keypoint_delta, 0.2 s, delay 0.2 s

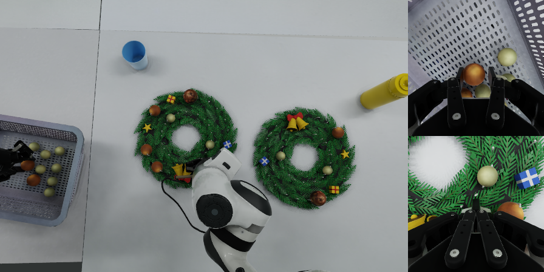R 16 834 51, -4 94 35, 100 2 6, 0. L -529 801 34, 0 100 1, 65 0 76, 42. Camera 867, 1 99 15, 100 -1 0

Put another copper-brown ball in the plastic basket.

R505513500499502498508502498 L528424499498501496504501503
